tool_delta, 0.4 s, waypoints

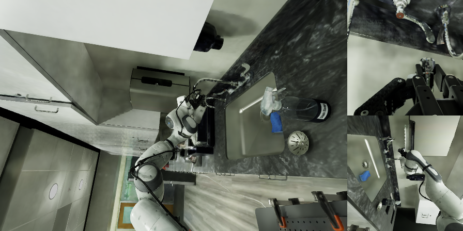R -755 339 787, -8 67 74, -99 0 -11, 23. Camera 555, -77 14 62, 18 98 0

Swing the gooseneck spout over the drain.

R513497485500500500477
